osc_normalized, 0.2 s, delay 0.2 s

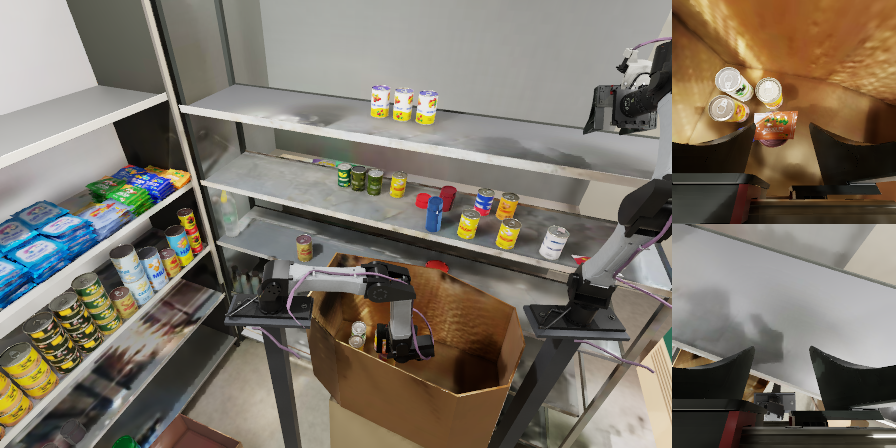R 275 -447 416, 84 -1 -55, -1 -100 0, 87. L 158 29 -345, 83 0 -56, 0 -100 -1, 86. Camera -650 189 779, 80 4 -60, 5 -100 0

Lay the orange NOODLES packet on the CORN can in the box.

[0.000, 0.000, 0.000, 0.000, 0.000, 0.000, -1.00, -0.019, 0.034, 0.244, 0.000, 0.000, 0.000, -1.00]
